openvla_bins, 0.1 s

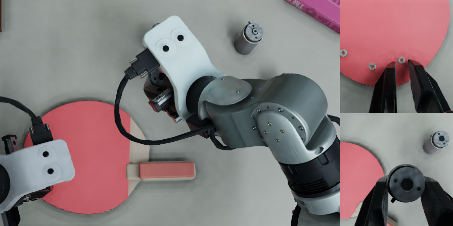R -12 -36 656, -48 -22 85, 76 -59 27, 31. L -160 90 691, 33 9 94, 30 93 -19, 13. Camera 733, 16 -25 -96

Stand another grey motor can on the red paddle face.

121 135 125 130 126 119 89 128 128 128 128 128 128 41
